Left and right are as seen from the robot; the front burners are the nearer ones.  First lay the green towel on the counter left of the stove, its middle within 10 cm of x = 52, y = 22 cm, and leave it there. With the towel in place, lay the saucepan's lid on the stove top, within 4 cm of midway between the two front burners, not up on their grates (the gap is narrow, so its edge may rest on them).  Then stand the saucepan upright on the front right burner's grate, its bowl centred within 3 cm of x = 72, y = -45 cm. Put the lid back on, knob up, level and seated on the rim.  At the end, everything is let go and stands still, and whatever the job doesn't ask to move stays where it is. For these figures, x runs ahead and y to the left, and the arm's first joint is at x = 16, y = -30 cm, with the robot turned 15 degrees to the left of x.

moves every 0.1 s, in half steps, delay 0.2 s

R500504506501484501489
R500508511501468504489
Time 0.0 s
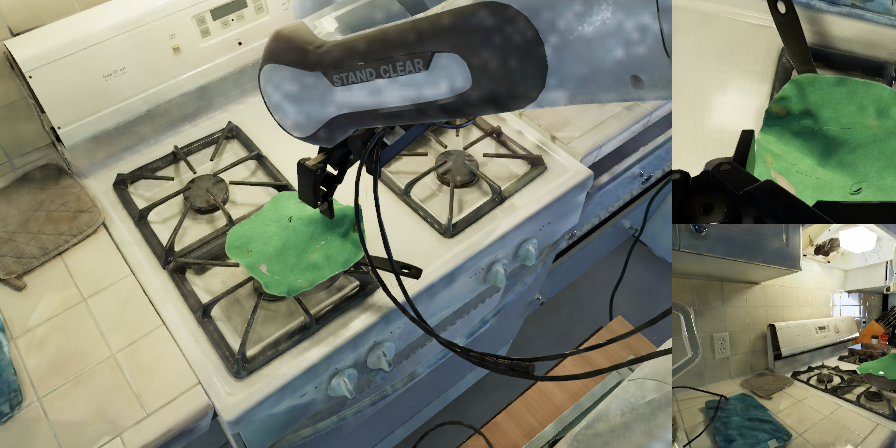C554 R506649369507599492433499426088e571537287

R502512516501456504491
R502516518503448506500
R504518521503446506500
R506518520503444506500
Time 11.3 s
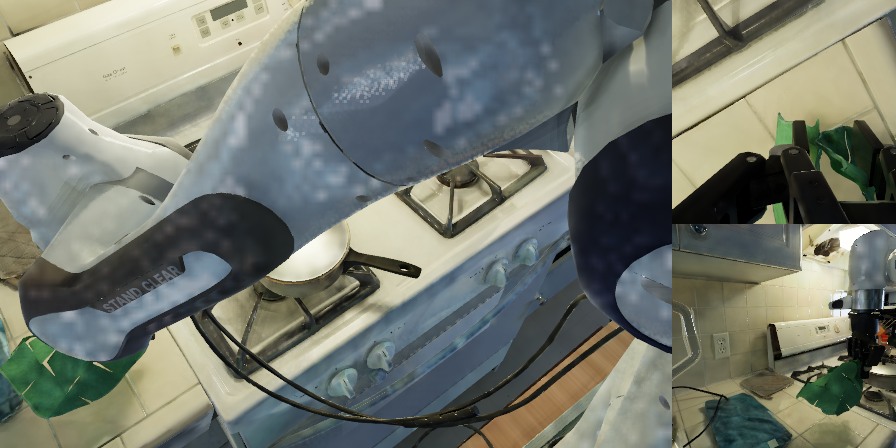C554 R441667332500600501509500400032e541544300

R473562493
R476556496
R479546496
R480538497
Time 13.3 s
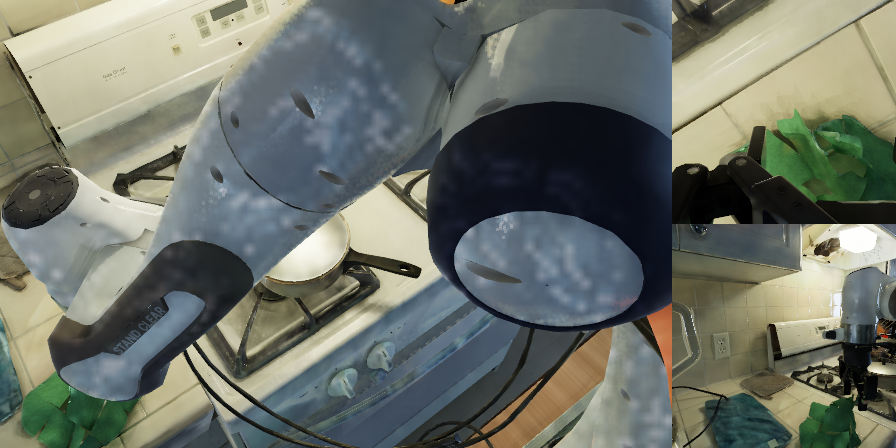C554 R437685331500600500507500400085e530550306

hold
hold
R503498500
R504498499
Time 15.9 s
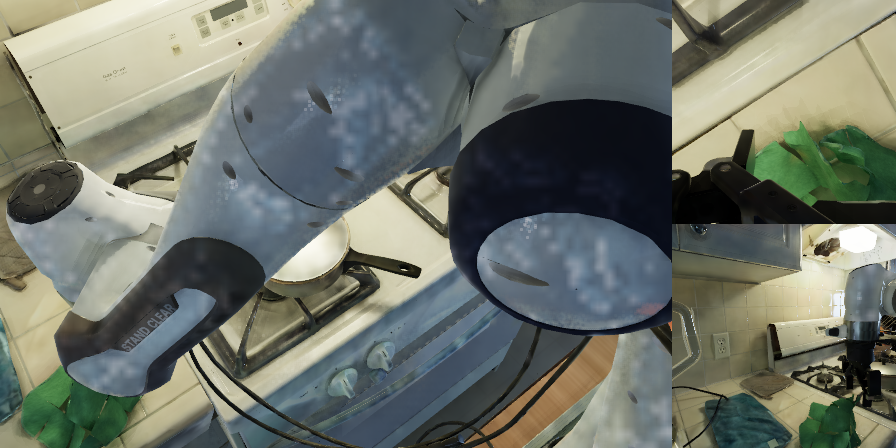C554 R443680332501600501502501400088e536547303

R604406531499522504489
R594434544499520504500
R583460553496518504500
R573478560494516503500
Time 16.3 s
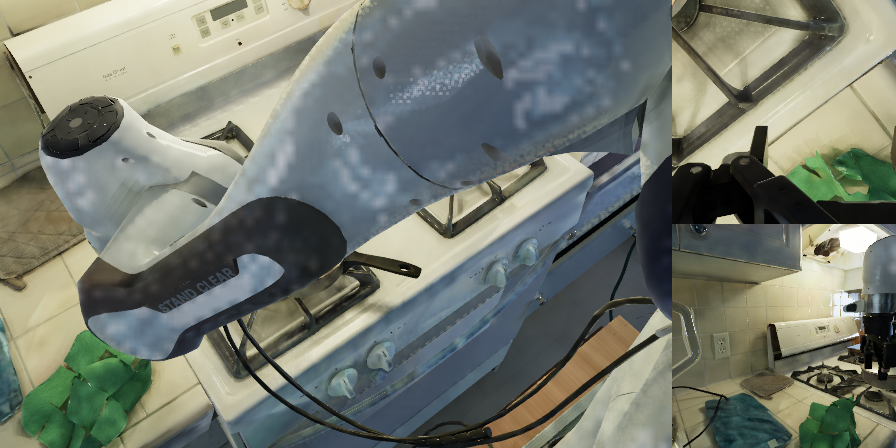C554 R457664337502600502490502401074e551540296

R566486564494514503500
R560488567493512504500
R540494545494506506500
R540492545494506506500
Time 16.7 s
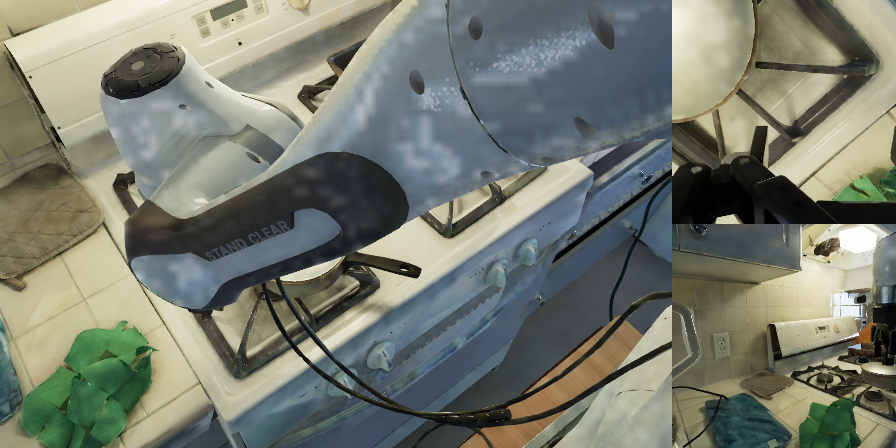C554 R468661348502600502480502402074e558538294

R543490548496508504500
R549488559496510504500
R537490545496506504500
R539490546496504504500
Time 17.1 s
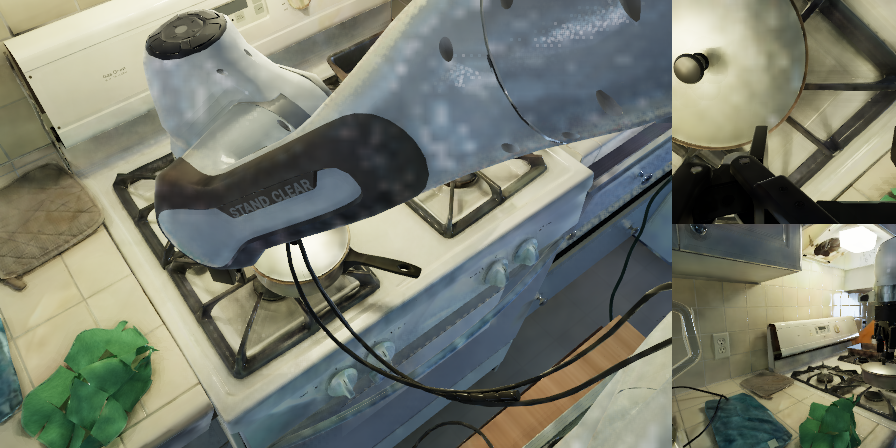C554 R475659357502600502474502404074e560538294

R536490543496504504500
R534490545496504504500
R532490545496504504500
R523492536496502504500
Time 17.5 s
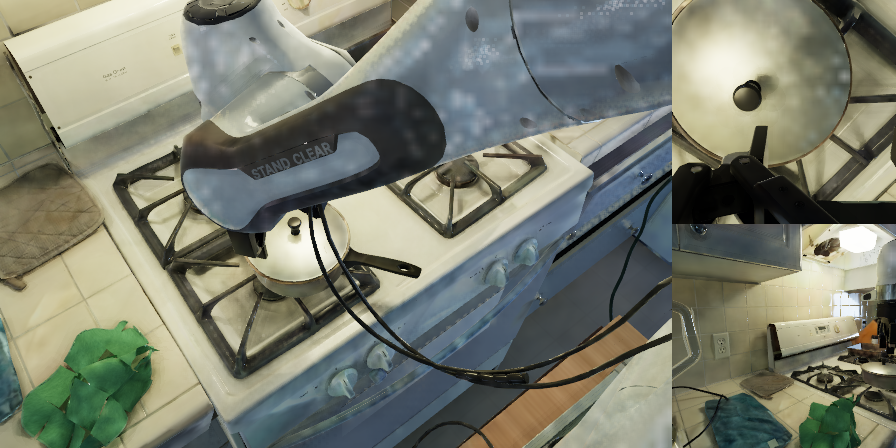C554 R481658364502600501469502405074e562538295

R516492530496502504500
R510492524
R506492523
R504492521497498506500
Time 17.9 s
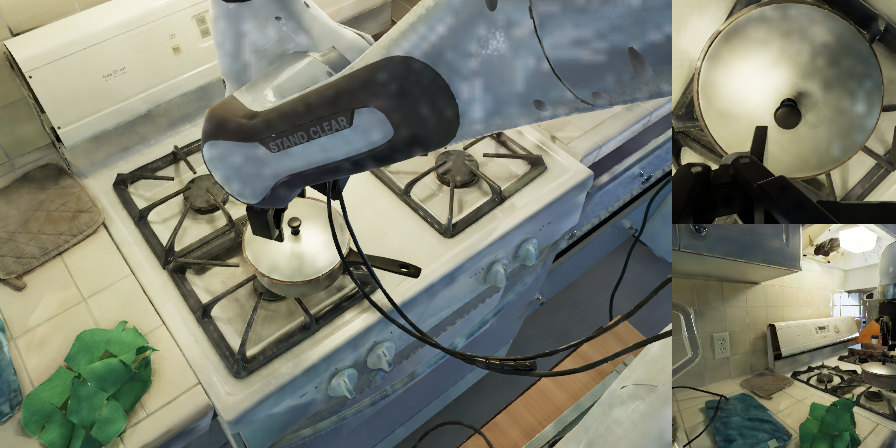C554 R486657369502600501465502406074e563538295

R504492521
R504494521497498503500
R504494521497500503500
R502494518
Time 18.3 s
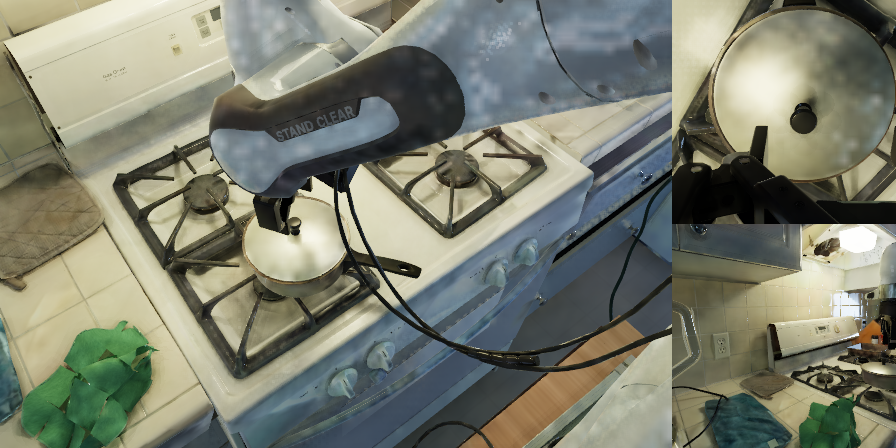C554 R488657371502600501464502407074e563538295

R499496516
R494496511497496503500
R493498510497496503500
R493498510497496503500
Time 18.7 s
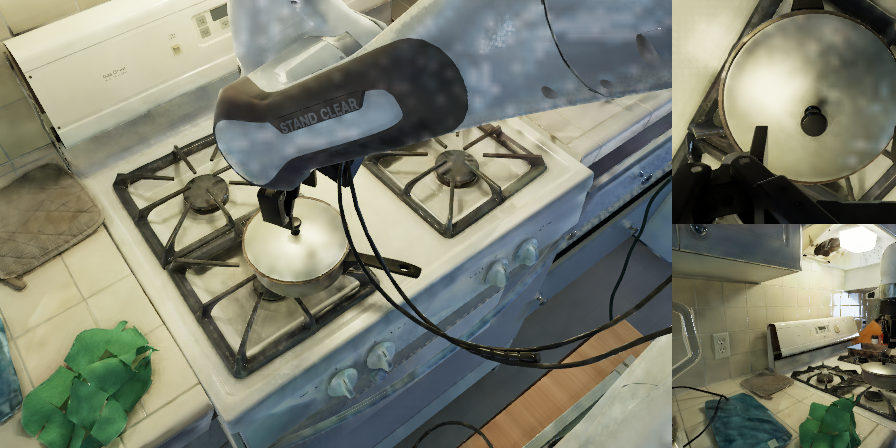C554 R489656372502600501463501407074e563538295

R493498510497496503500
R493500507497496503500
R493502504
R493504501
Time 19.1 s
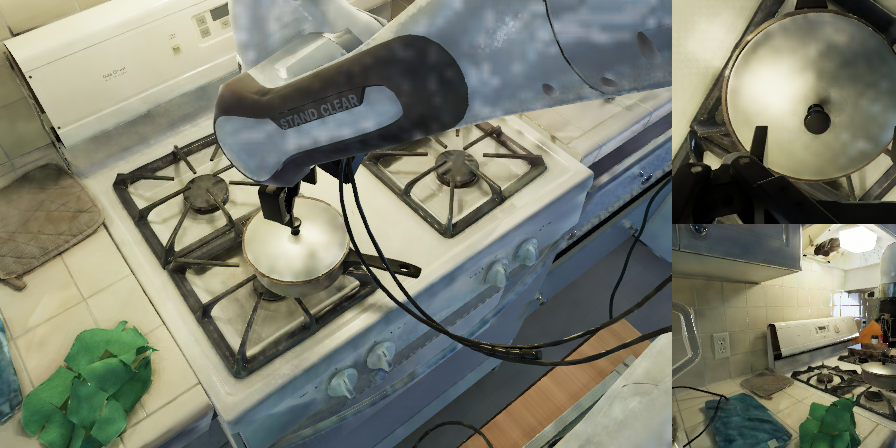C554 R489655373501600501464501407074e563538295

R494506500
R494504500
R497504500
hold
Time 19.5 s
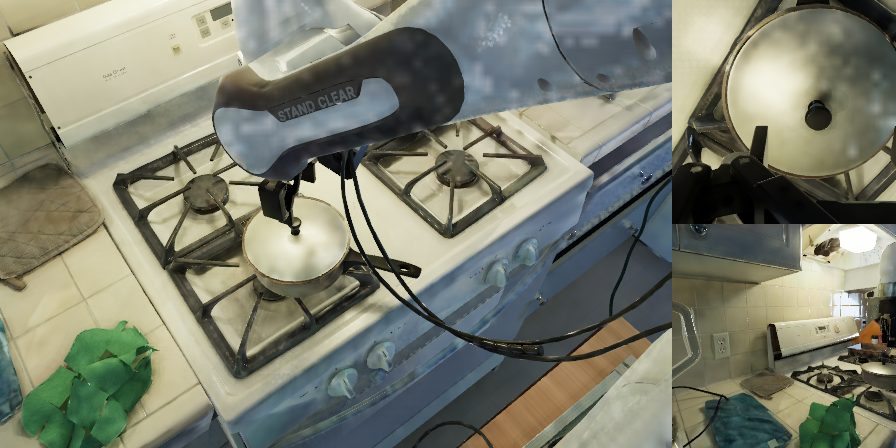C554 R488656373500600500465500406074e563538296

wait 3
R494520500
R489544503
R489564503
R486576506
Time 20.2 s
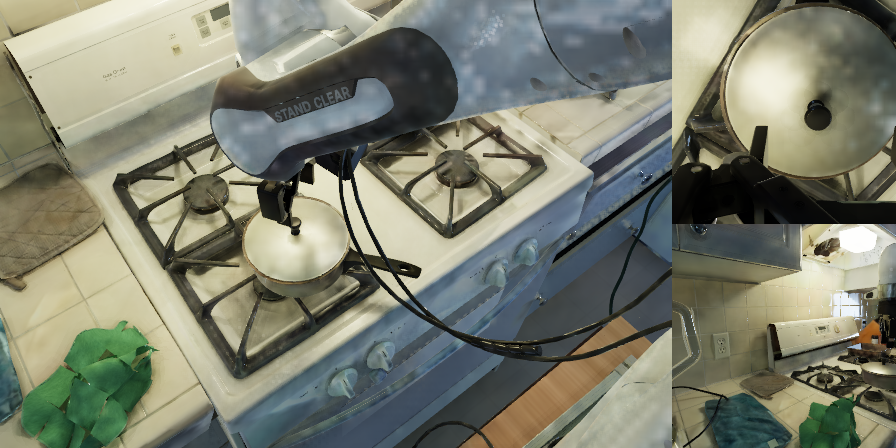C554 R488657373501600499465500406074e561538297

R490570504
R493560501
R497542500
R499528499
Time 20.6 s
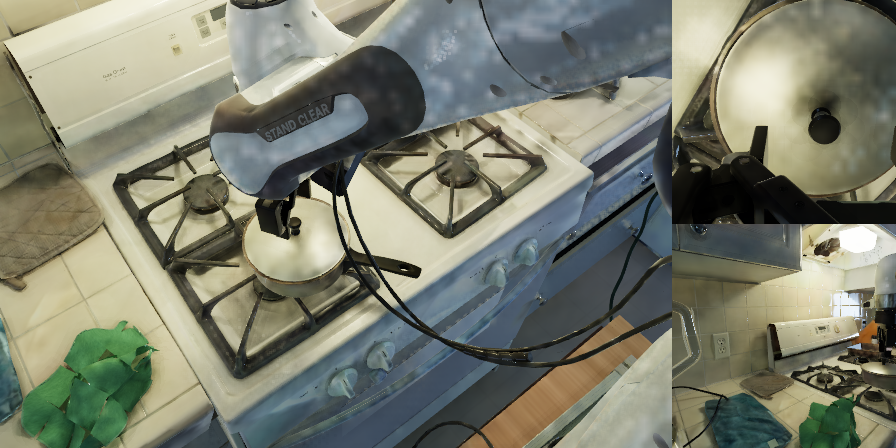C554 R486667374502600498465499406074e557539301

R500518497
R500514497504502504500
R501510496504502504500
R501508496
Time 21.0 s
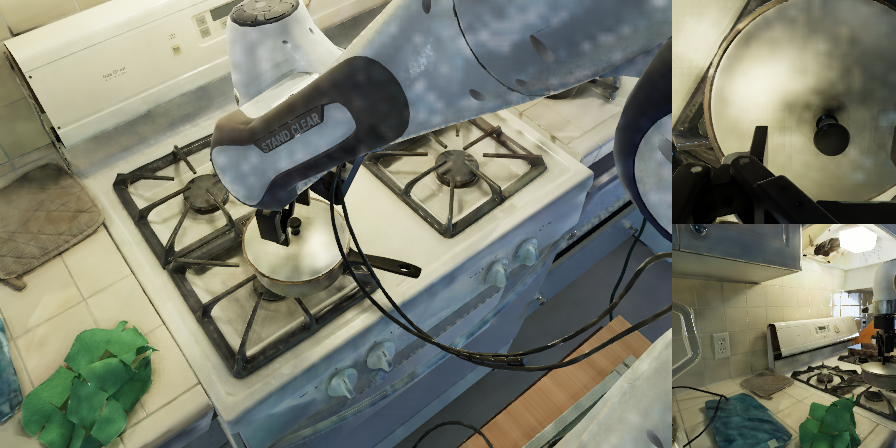C554 R486670374502600498465499406074e555540304

R501508496504502504460
R501506496504502504460
R503506494503502503460
R503504494503502503460
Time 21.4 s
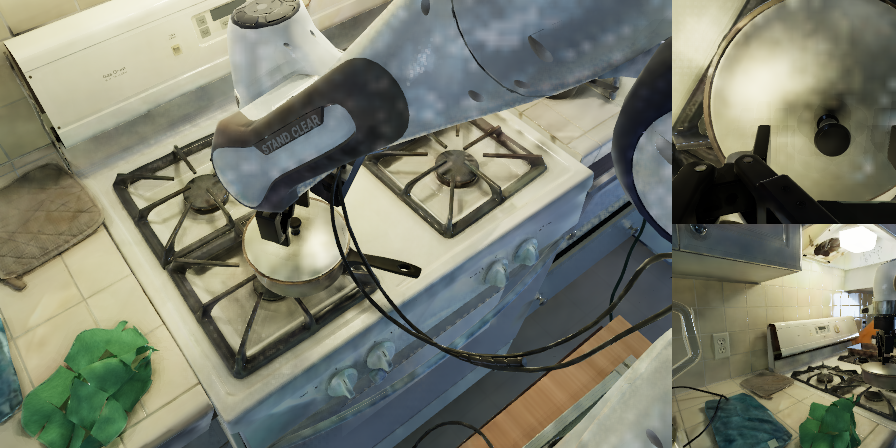C554 R485670374501600499465499406061e555540304

R503502494501502501460
R503498497501502501460
R503494497500502500468
R501494499500500500477
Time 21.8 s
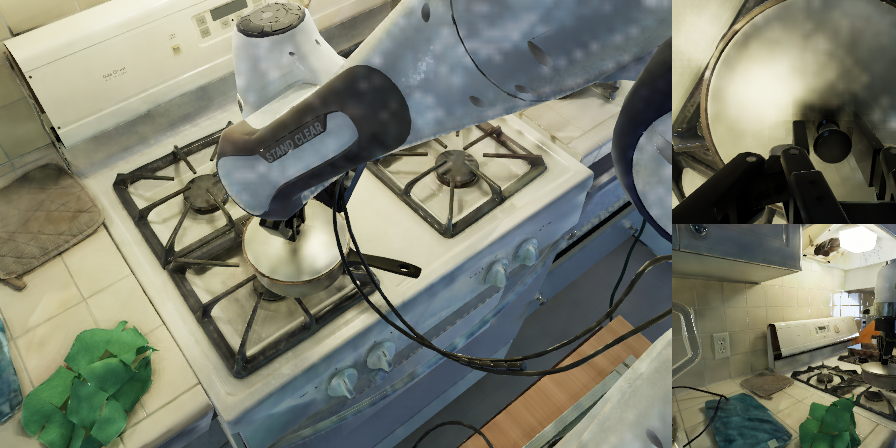C554 R486672374500600499465500406022e555540304

R501494499500500500478
R501494499500500500478
R500494500
R500496500
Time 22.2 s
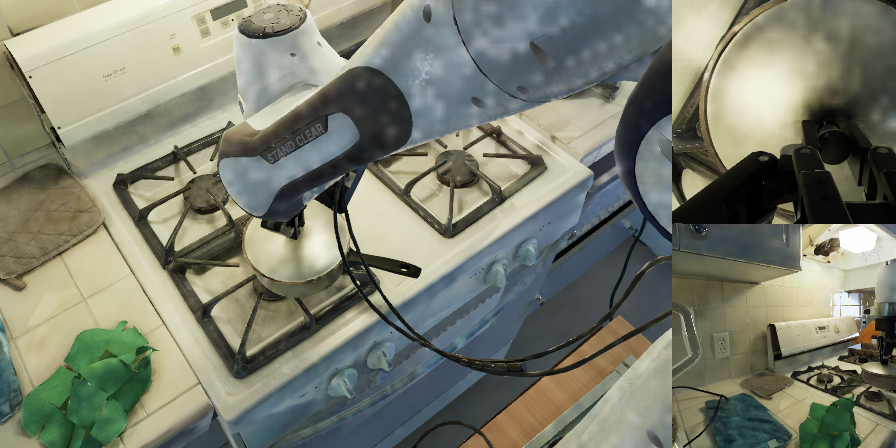C554 R486672374500600500465500406021e555540303

hold
hold
R501478499
R501454499
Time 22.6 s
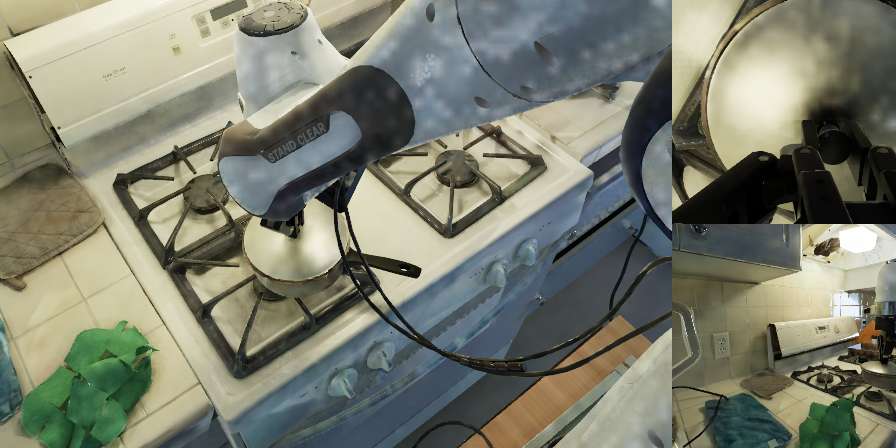C554 R486671374500600500465500406021e556540302

R507440504
R513430510
R511446511
R509468511
R503486508
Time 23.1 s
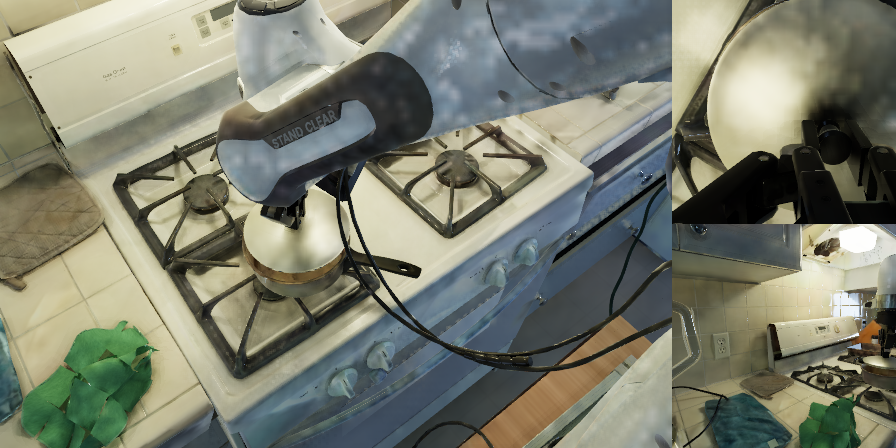C554 R487663374499600500464500407021e559539299

R500498508
R499502507
R499502507
R497500509
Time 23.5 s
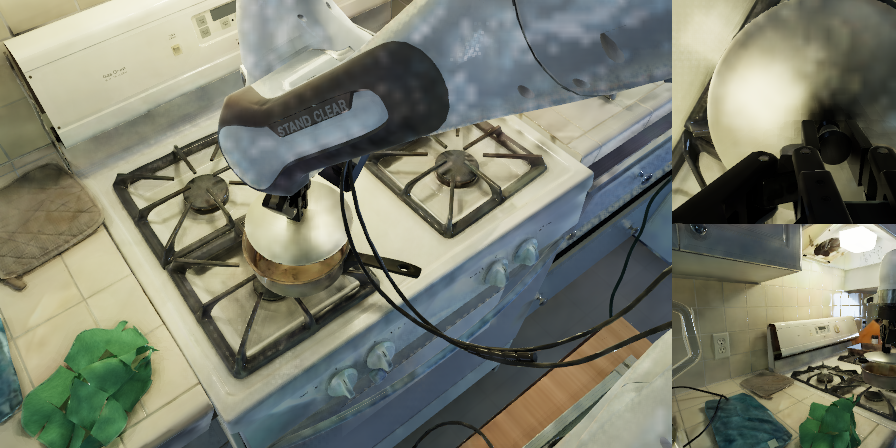C554 R488661374499600500464500407021e561538298

R497500509
R497502509
R497504506
R499504504
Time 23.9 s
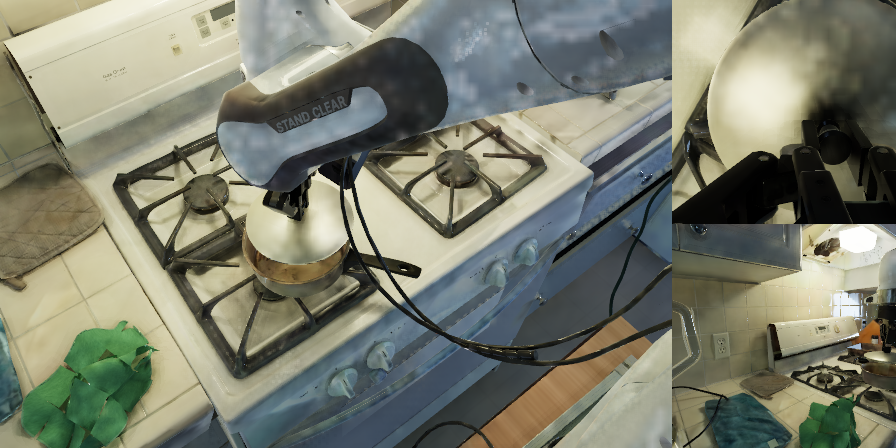C554 R488661375500600500464500407021e561538298

hold
hold
hold
hold
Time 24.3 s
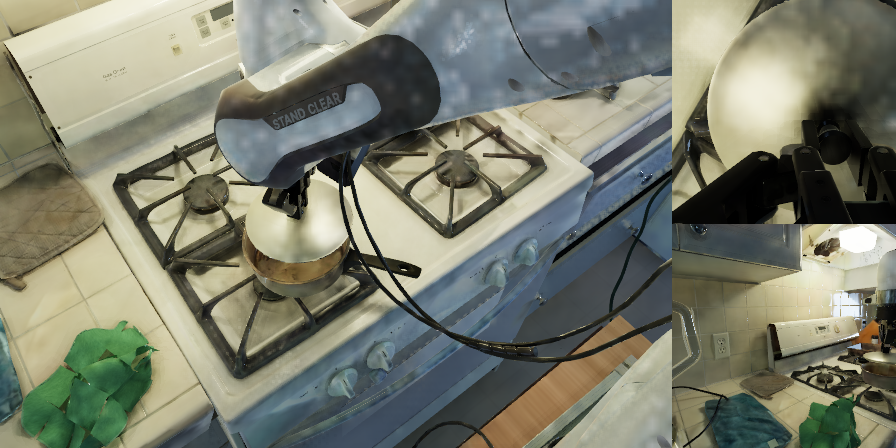C554 R488661375500600499465500406021e560539299

hold
R524500515503500500490
R550500532504500499490
R573500546506500497490
R587502554507500496490
R593502554510500496490
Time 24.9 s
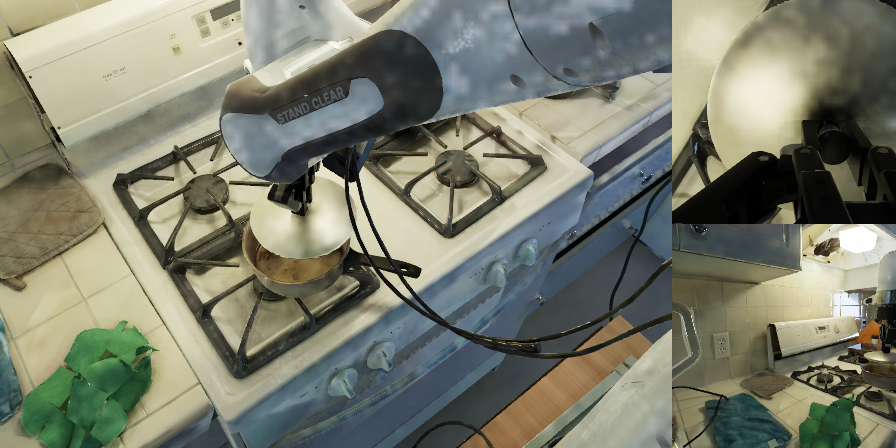C554 R491661379500600499464499407021e560539300

R571502536510498496490
R570502535510498496490
R571500536511496497490
R580500544511496497490
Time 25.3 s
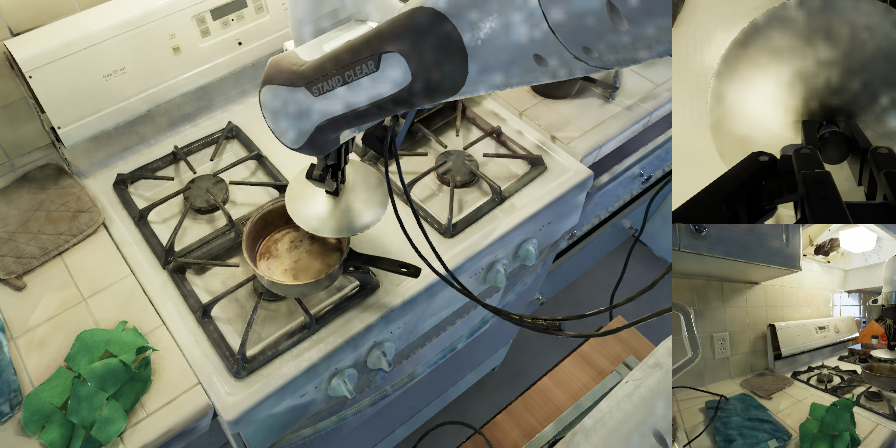C554 R503662387502600500463501407021e562539301

R567500535513496498490
R567514535513496498490
R565528533514496497490
R567536535513496496490
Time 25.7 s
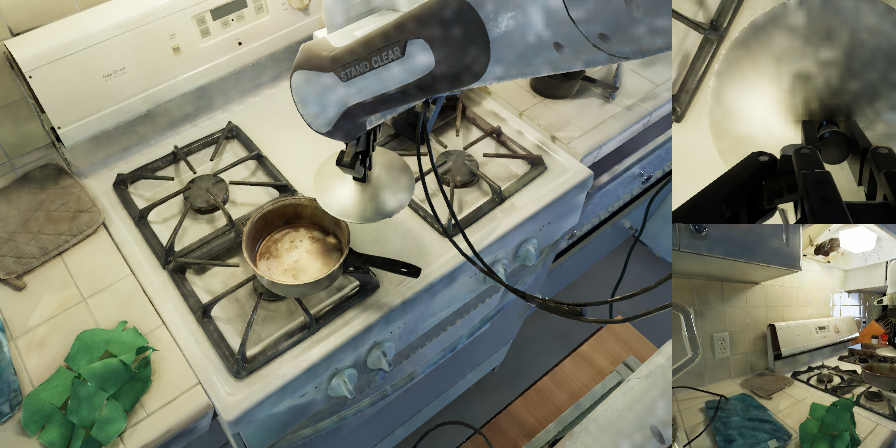C554 R513662394504600502464504407021e563539302

R550562526513496496490
R528582517513496496490
R510596507511496497490
R501580501508496497490
